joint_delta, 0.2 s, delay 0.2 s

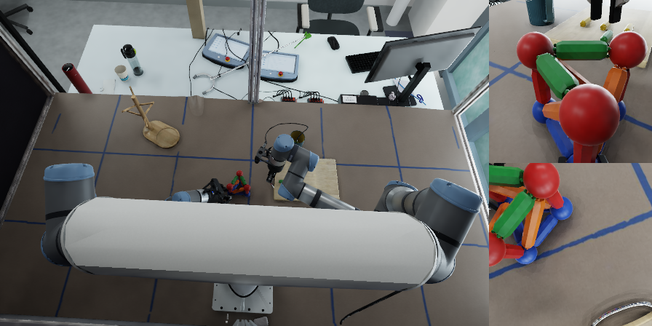R joints 36 -51 90 -88 121 -4, 458 -108 95, -9 9 -99, 92 -37 -12, 35. L joints -19 -113 -77 -172 -85 -20, 399 91 20, 39 -67 -64, -86 -50 0, 34. Camera -144 5 1489, 44 1 -90, 4 -100 1

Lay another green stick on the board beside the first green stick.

R492580443584573926501 L501501501501499500466
